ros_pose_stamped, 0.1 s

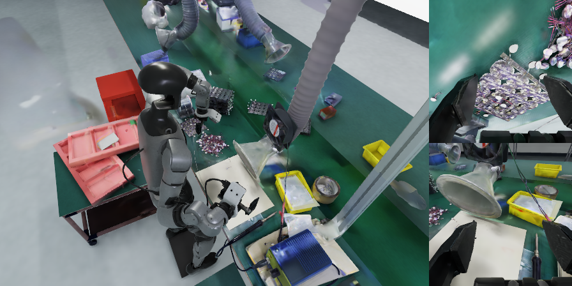R 171 -279 162, 89 39 -25, 39 -92 -3, 80. L 213 205 12, -6 5 -100, -63 -77 0, 79. Camera -109 -632 892, 28 60 -74, 90 -43 0
right_pose: {position: {x: 0.1712, y: -0.2789, z: 0.1622}, orientation: {x: -0.777, y: -0.150, z: -0.597, w: 0.134}}
right_gripper: {position: 0.0798}
left_pose: {position: {x: 0.2131, y: 0.2051, z: 0.0125}, orientation: {x: -0.941, y: 0.336, z: 0.038, w: 0.015}}
left_gripper: {position: 0.0792}

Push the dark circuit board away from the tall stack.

right_pose: {position: {x: 0.1712, y: -0.2787, z: 0.1623}, orientation: {x: -0.777, y: -0.150, z: -0.597, w: 0.134}}
left_pose: {position: {x: 0.1988, y: 0.2014, z: 0.0095}, orientation: {x: -0.940, y: 0.336, z: 0.053, w: 0.005}}
left_gripper: {position: 0.0796}
